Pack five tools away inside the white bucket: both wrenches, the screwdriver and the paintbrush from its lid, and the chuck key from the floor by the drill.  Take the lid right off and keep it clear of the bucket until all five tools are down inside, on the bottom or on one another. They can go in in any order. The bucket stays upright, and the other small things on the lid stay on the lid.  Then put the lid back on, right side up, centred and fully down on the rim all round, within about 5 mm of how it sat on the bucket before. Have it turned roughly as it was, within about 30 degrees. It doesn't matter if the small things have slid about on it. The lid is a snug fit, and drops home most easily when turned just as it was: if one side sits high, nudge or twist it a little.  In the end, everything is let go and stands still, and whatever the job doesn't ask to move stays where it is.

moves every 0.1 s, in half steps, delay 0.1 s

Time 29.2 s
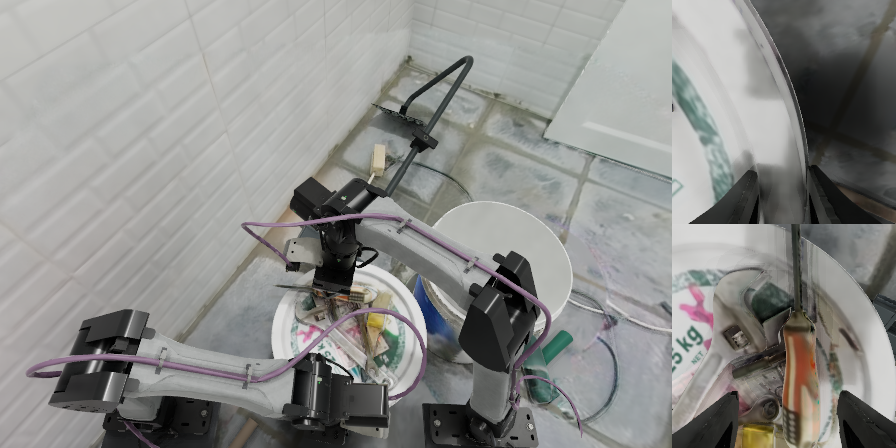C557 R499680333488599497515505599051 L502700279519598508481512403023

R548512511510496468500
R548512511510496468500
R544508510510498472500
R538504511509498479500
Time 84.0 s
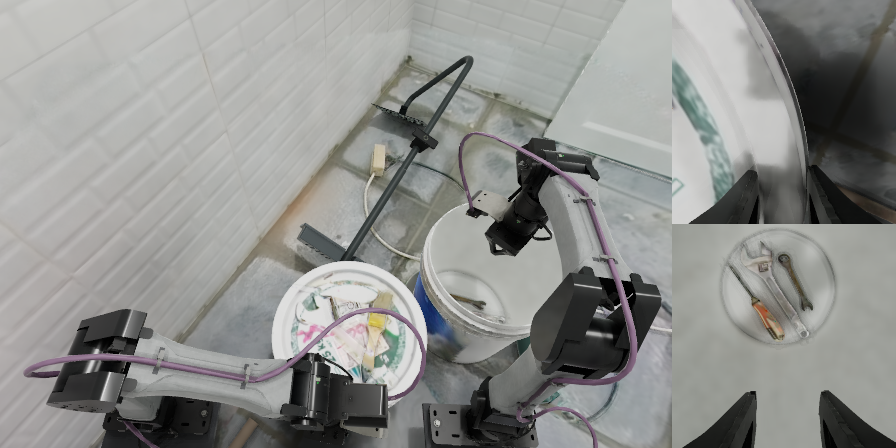C557 R584676351503600505572494569032 L502700279520598508480512403023

R422478447496558499505
R424496448498556498505
R426510450497554496505
R429512456499552496500
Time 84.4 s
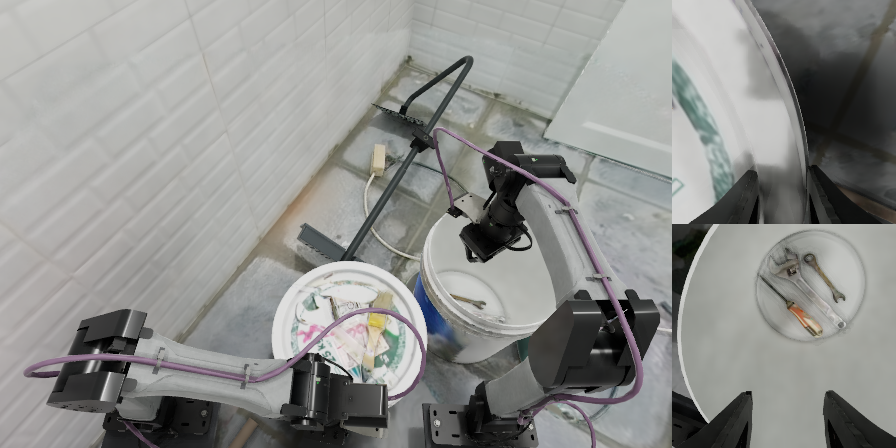C557 R569674343503600501587497549037 L502700279520598508481512403023

R428510462501552496500
R428510466503552495500
R429510470505552495500
R429510470507552495500
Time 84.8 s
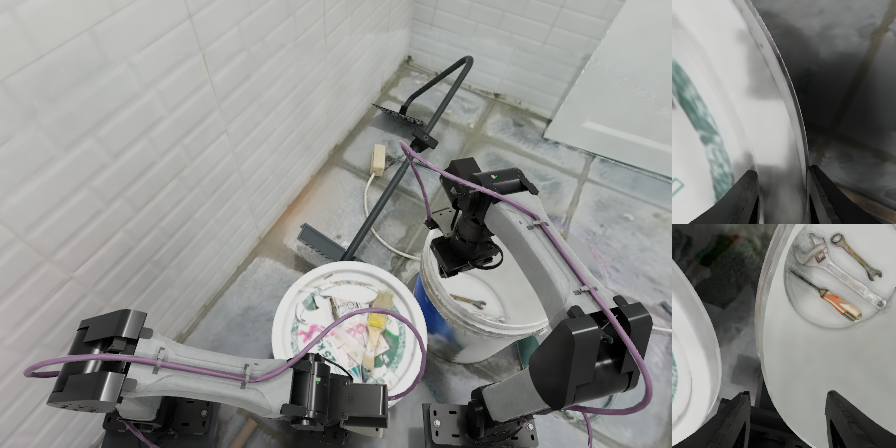C557 R557676336503600498594498533038 L502700279520598508481512403023

R429510472508552497505
R429510472510552497505
R430510474510554497505
R428512474510554497500
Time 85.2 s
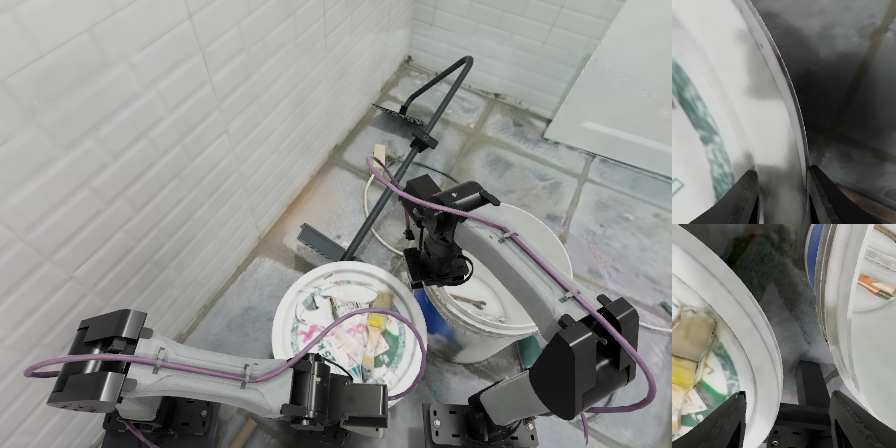C557 R544679330504600496599496514043 L502700279520598508481512403023

R432512475508550499500
R441514480506546497500
R451516485504540497500
R469512494504530497500
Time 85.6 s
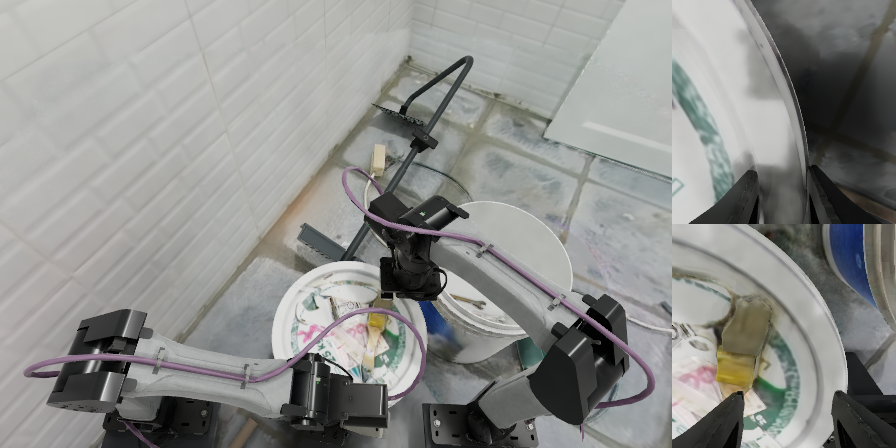C557 R532681324504600497600496493045 L502700279520598508481512403023

R473510496504526497500
R475508495504522497500
R473508494504518497500
R475506497504516497500
